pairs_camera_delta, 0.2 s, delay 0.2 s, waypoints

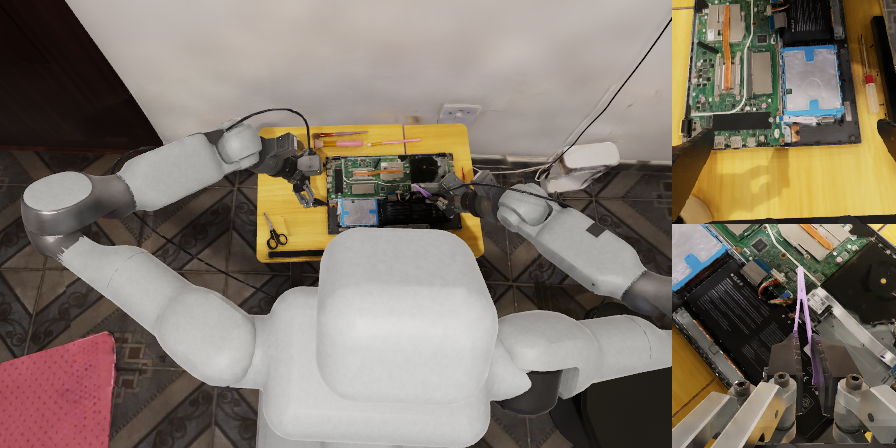R 246 -70 1283, -43 -12 89, 66 -72 23, 12. L -25 -94 1235, 57 23 79, 4 95 -30, 100. Camera 1285, 0 -30 -95

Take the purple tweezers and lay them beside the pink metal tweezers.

R: position x=+20 y=+11 z=+0 rotation rx=-0.4 ry=+2.9 rz=+8.1 grip=-12 | L: position x=+0 y=+0 z=+0 rotation rx=-0.1 ry=+0.0 rz=-0.2 grip=+1
